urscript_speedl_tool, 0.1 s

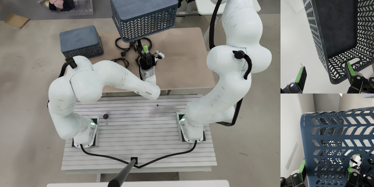R 118 485 709, -93 0 -37, 0 100 0, 73. L -4 597 532, -18 -93 33, -42 37 82, 82. Camera 988, -2 93 37, 100 2 0

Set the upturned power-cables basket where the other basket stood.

speedl(in_tool([-0.020, 0.010, -0.151, 0.01, 0.12, 0.00]), a=5) # right
rq_move(153) # right
speedl(in_tool([-0.018, 0.013, 0.004, -0.09, -0.03, 0.08]), a=5) # left
rq_move(0) # left
